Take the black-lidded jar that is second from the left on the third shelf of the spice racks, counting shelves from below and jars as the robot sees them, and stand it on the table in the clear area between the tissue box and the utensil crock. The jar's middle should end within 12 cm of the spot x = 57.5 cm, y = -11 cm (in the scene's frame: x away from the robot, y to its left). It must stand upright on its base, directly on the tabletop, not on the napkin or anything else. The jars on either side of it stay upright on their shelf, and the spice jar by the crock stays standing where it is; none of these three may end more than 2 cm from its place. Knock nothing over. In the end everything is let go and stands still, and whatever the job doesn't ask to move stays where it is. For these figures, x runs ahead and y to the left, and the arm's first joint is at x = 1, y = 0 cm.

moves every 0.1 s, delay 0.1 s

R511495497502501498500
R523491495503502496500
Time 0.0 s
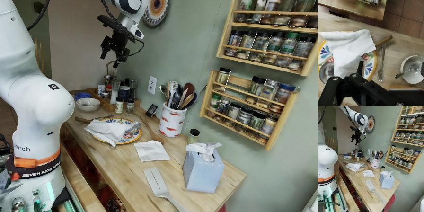C522 R445542454466594491420477555088e416469353

R536486492505502493500
R546481489507503491500
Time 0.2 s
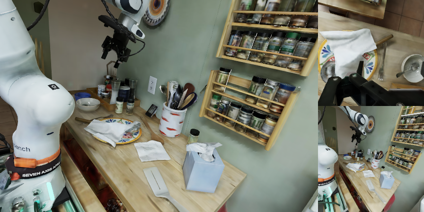C522 R447542454466594491420477556088e416469353

R543480489507502491500
R544479489507502490500
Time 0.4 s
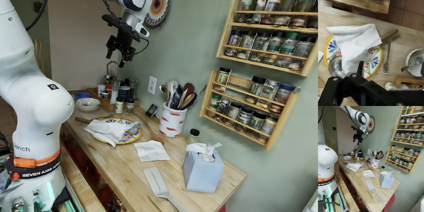C522 R454539452470595495421478557088e416469352

R545479489507502490500
R547478489508502489500
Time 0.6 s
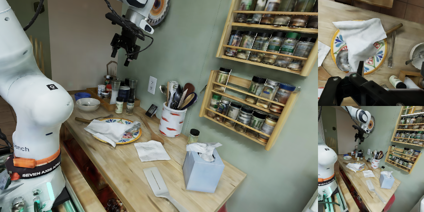C522 R459537451473596498421479558088e415470350

R536483491506501492500
R536483490506501492460
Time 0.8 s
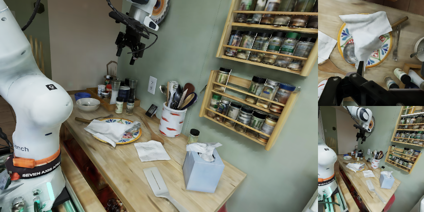C522 R465535450477597502421481558088e414470349

R539483490506501491460
R545480489506501490461
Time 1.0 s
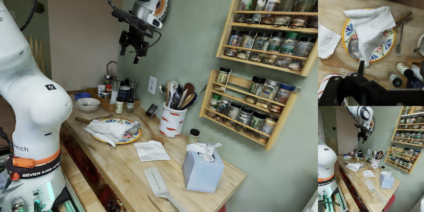C522 R469533449480598505421481559086e413470348

R535484491505501492471
R537483491505501492481
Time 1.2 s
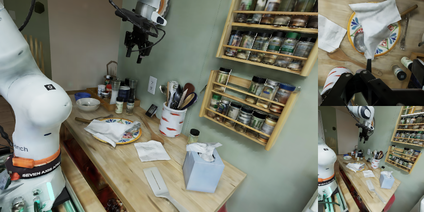C522 R476530447485598508421483559061e413470347

R540482490505501491490
R546479489506501490500
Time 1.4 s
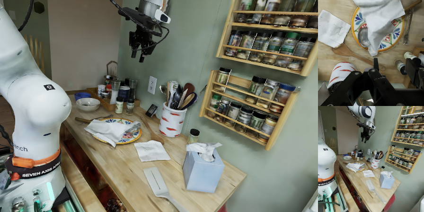C522 R481528446488599511421484560047e413470346

R536483490504501492500
R536482490505501492500
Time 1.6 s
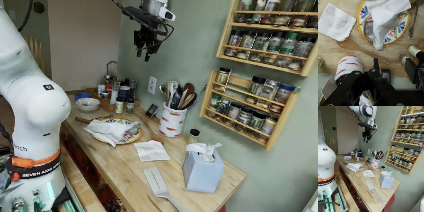C522 R486527445491599513421485560046e413470346

R539482490505501491500
R545479489506501490500
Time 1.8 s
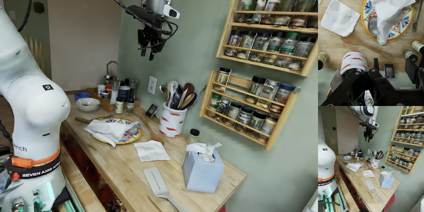C522 R490525444494599516422486561046e412471346

R536483490504501492500
R537482489504501492500
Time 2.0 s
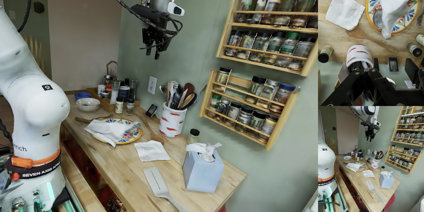C522 R497522442499598520422487561046e413471346

R540481490505501491500
R546479489506502490500
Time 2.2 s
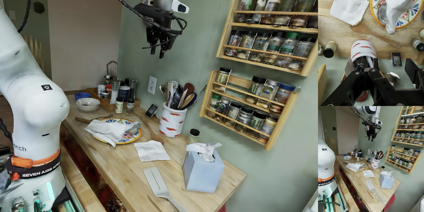C522 R501520441501598521422488562046e413471346

R536484490504501492500
R537483490504501492500
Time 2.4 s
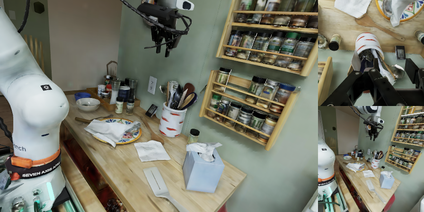C522 R507517440506597525423489563046e413471345

R541482490504501491500
R547480489505502490500
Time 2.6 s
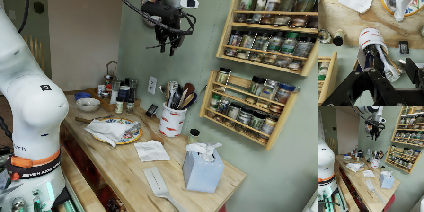C522 R512516439510596528423489563046e413471345

R538484491503501492500
R540484491503501492500
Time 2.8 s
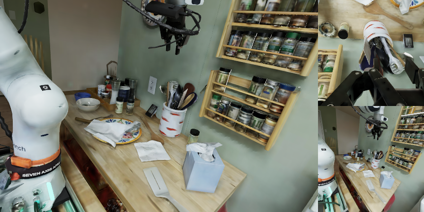C522 R517513437514594530424491564046e413471345

R543483492503501491500
R549480491504502490500
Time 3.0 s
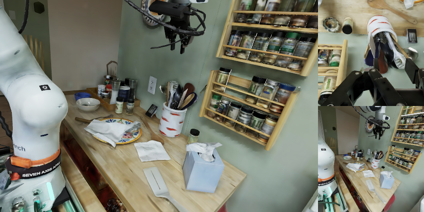C522 R522511436517593533424491565046e414470345

R540485492503501492500
R541484491503502492500
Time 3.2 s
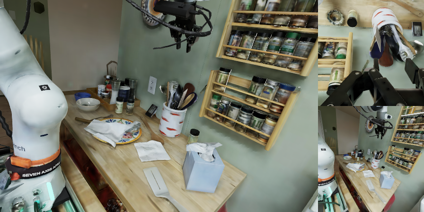C522 R528509435521591535425493566046e415470346

R543483491504502492500
R548480490505502491500
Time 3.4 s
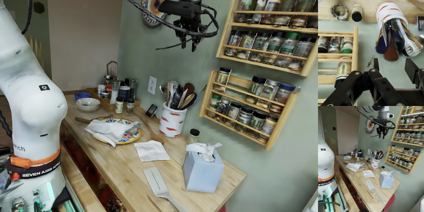C522 R532507434525590536426494567046e416470346

R538484492503501493500
R539483493504501493500
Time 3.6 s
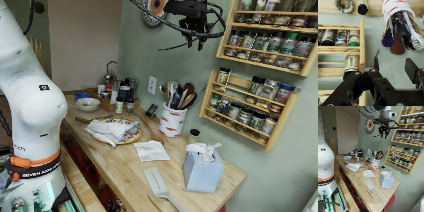C522 R538505432529588538427495568046e417470347

R542481494505501492500
R548478494506501491500
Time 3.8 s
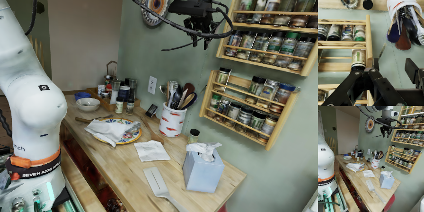C522 R543503430532586539427497568046e418470348

R538483495505501493500
R539483495505501493500
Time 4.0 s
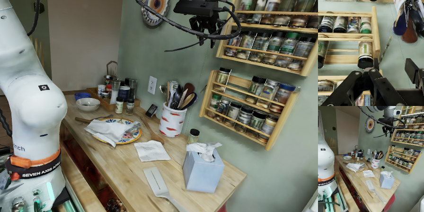C522 R549501429536584541428498569046e420469348

R542481495506501493500
R545480494506501492500
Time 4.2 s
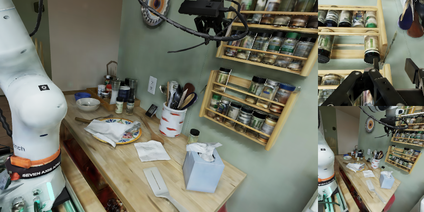C522 R552499428539582542429498570046e421469349

R538483495505501493500
R535485496504501494500
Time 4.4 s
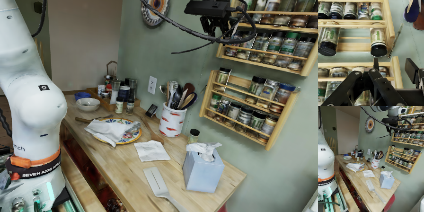C522 R557497427542580544429498571046e423469350

R531485498504500494500
R529485498504500495500
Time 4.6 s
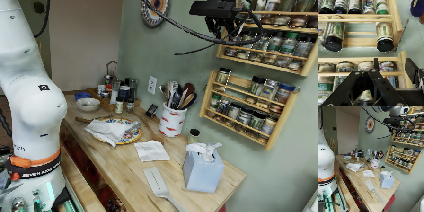C522 R563495426545577545430499572046e425469351

R526486498503500495500
R523488499503500496500
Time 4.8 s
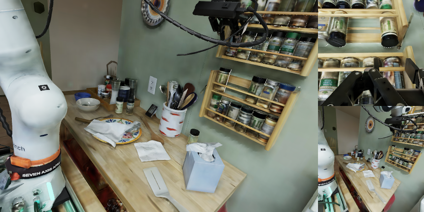C522 R566494425547575546431499572046e426469352

R520489500502500496500
R518490500502499496500
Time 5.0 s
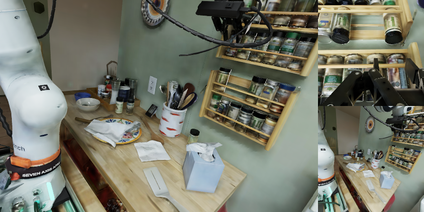C522 R568493424548574546431499573046e427469353

R517490500502499496500
R516491500502499496500
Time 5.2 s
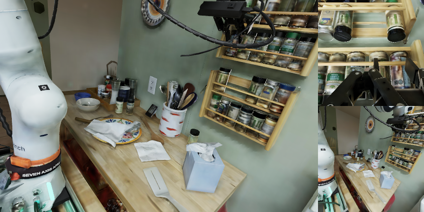C522 R570492424549573547431500573046e428469354

R516491500502500497500
R513492501502499497500
